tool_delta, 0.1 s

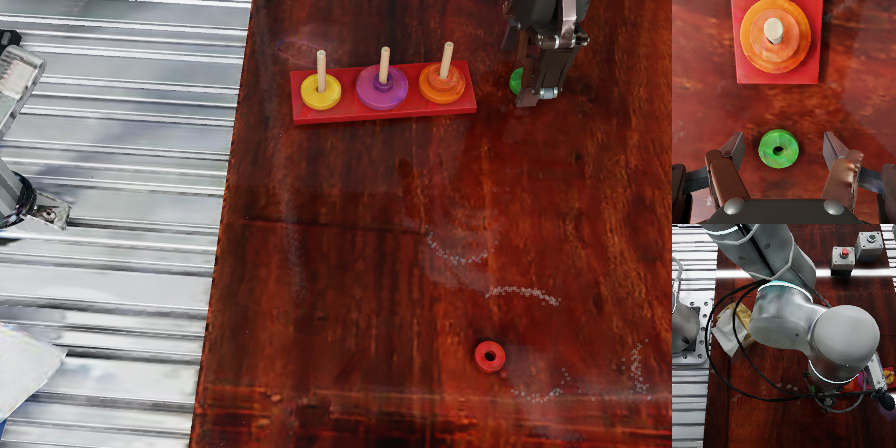R 187 539 447, -1 100 1, -9 -1 100, 64. Camera 557, 0 89 45, 100 -1 0

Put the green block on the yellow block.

R490495503500499500499
